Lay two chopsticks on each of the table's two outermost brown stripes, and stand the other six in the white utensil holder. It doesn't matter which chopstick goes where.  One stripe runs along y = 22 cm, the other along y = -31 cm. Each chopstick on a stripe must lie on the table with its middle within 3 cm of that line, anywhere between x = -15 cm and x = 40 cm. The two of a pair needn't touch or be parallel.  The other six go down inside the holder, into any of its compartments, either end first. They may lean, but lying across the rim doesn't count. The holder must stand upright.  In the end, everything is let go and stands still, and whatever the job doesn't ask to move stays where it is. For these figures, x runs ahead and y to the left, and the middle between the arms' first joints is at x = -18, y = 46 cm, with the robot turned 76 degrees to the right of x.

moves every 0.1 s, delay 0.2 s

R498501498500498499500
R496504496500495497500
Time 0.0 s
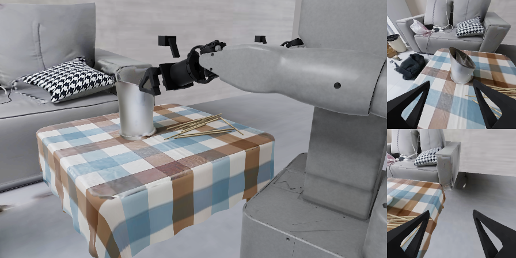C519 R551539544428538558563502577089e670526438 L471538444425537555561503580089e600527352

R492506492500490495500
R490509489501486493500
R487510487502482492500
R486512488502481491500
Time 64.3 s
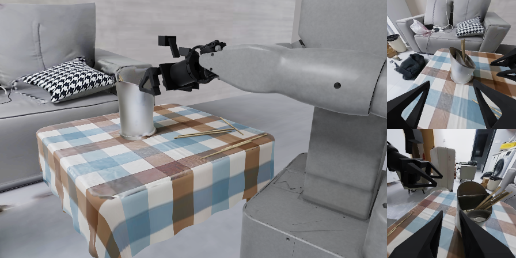C519 R481544477447514416415496553034e617521516 L471538444425537555561503580089e600527352

R534514499515487496500e511491517
R534514500515487496500e510491515
R534515498515487496500
R535515497515486496500
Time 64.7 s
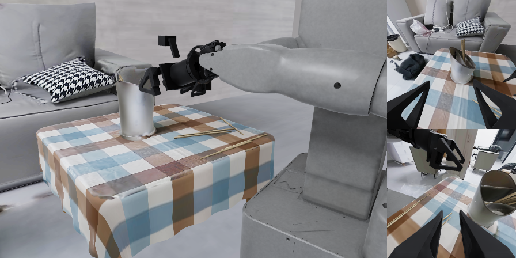C519 R494551476464535413407491535034e622517523 L471538444425537555561503580089e600527352

R534514499515487497500
R533513500515487497500
R534513500515487496500
R534514499516487496500
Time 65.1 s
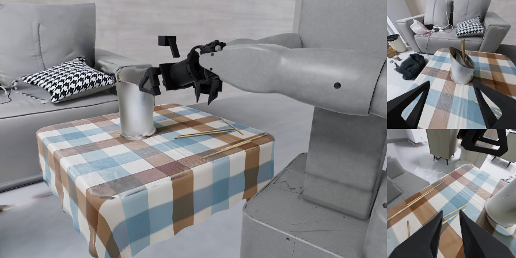C519 R508557474483554418401490514034e625514529 L471538444425537555561503580089e600527352

R533513499516487497500
R533513499515487496500
R534513499515487496500
R531514499514488497500
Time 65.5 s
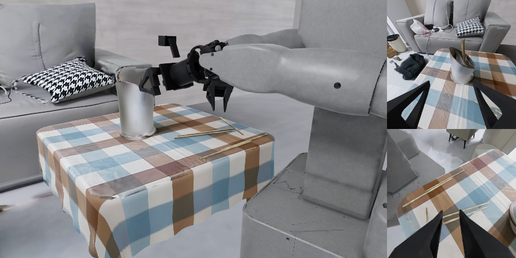C519 R522564473501571430400495493034e626510534 L471538444425537555561503580089e600527352

R527513498512490497500
R519509499508493498500
R512510499505495499500
R509512501504497499500
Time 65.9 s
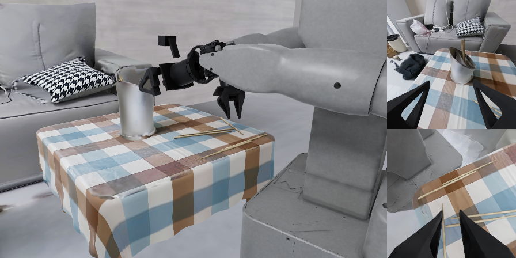C519 R534570472514582445403502477034e627508536 L471538444425537555561503580089e600527352

R508513500504497499500
R507511498503498499500
R505509499502498499500
R503508500
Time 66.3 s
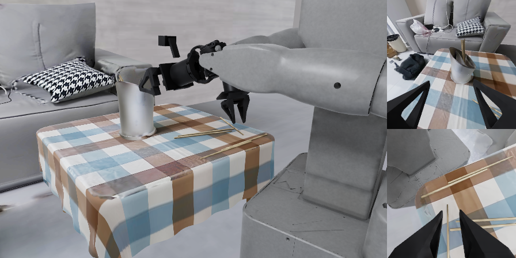C519 R537574472517585451404504473034e627508536 L471538444425537555561503580089e600527352

R503508500
R502508499
R503509499
R502508498
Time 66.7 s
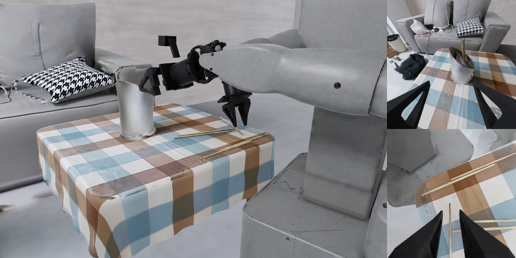C519 R538577473518586453404505473034e628508536 L471538444425537555561503580089e600527352

R502505497
R502503496
R502502496
R502502497
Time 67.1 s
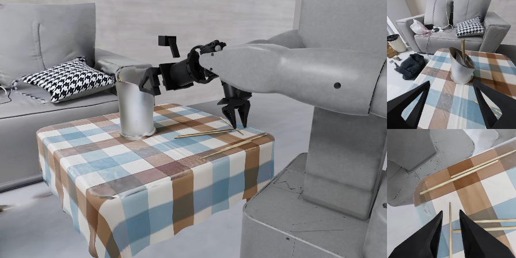C519 R538579474518586453404505473034e628508536 L471538444425537555561503580089e600527352

R502501498
hold
hold
hold
R501503500
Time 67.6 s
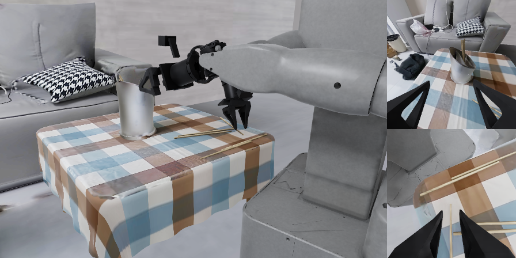C519 R539579473519586453404506472034e628509536 L471538444425537555561503580089e600527352

R502506500500498500500
R502508499
R501508499
R500507499
R500508500
R500505500500500500466
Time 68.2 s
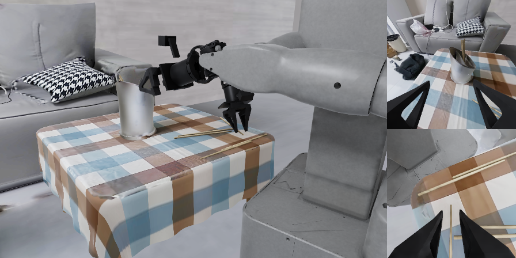C519 R539582473519586453405505471034e627509535 L471538444425537555561503580089e600527352

R500503500501500500466
R498503499500501501479
R498502499
R498502500
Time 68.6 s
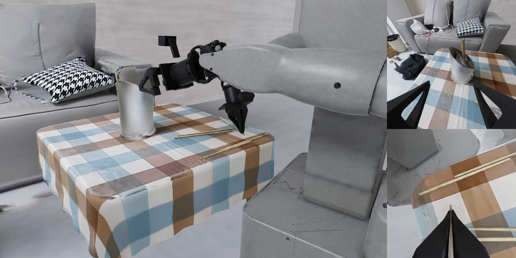C519 R540582473521586453405507470003e627510535 L471538444425537555561503580089e600527352

R498502500
R499495500
R499488500
R499478501
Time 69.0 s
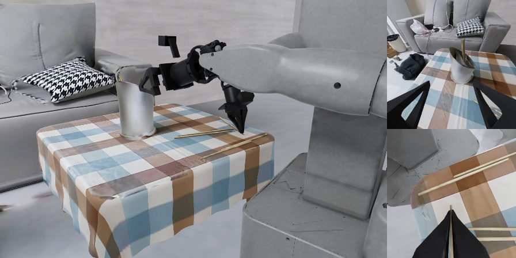C519 R540582473521586453405506470003e627510535 L471538444425537555561503580089e600527352

R499471501
R499474504
R497479506
R498488504
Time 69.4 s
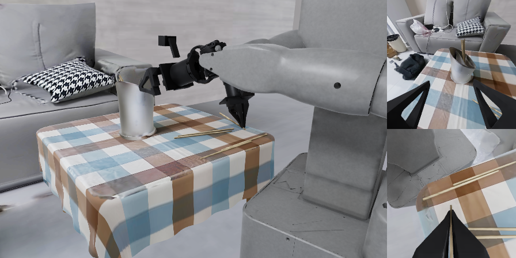C519 R540576470520586452405505469003e628509536 L471538444425537555561503580089e600527352

R499494503e498494506
R499498503e498495505
R498498504
R498498503
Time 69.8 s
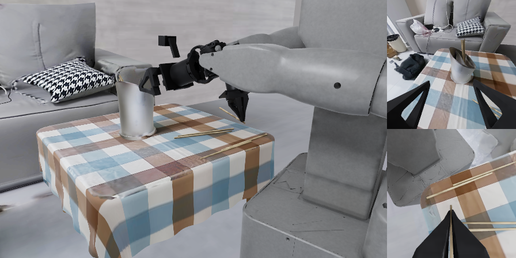C519 R539572471520586452405505469003e628507537 L471538444425537555561503580089e600527352

R499498502
R500499502
R499499502
hold
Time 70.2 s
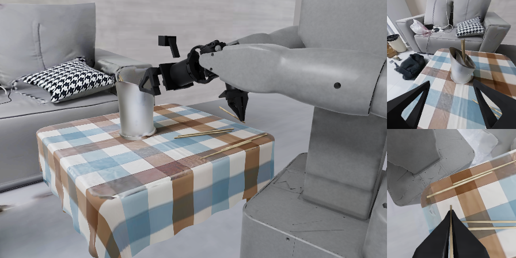C519 R539572472520586453405505470003e627507538 L471538444425537555561503580089e600527352

hold
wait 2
R495496500498502500497
R491492500496503500497
R481484499492506501497
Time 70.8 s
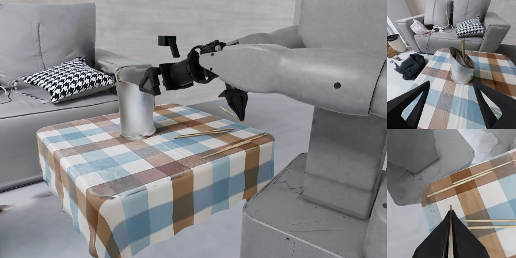C519 R539571472520586452405505470003e627506538 L471538444425537555561503580089e600527352

R473479499489509502497
R468475500486511502497
R467474499484511501497
R466473496483511501497
